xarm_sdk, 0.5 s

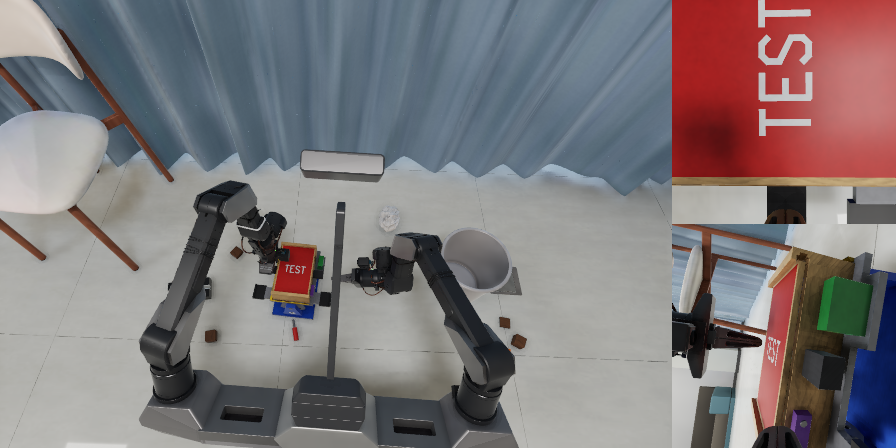R 288 -6 181, 2 97 -24, 15 -24 -96, 0. L 325 209 175, 0 -1 -100, -100 5 0, 0. Camera -122 -13 1284, 49 1 -87, 6 -100 2
right.set_servo_cartesian([288.2, -6.0, 181.4, -103.8, -8.4, 0.9])
right.set_gripper_position(0)
left.set_servo_cartesian([325.1, 208.9, 174.9, 180.0, -0.7, -92.8])
left.set_gripper_position(0)

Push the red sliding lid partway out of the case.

right.set_servo_cartesian([296.2, -17.7, 180.9, -99.1, 0.2, -3.3])
left.set_servo_cartesian([325.0, 208.7, 174.9, 180.0, -0.7, -92.7])
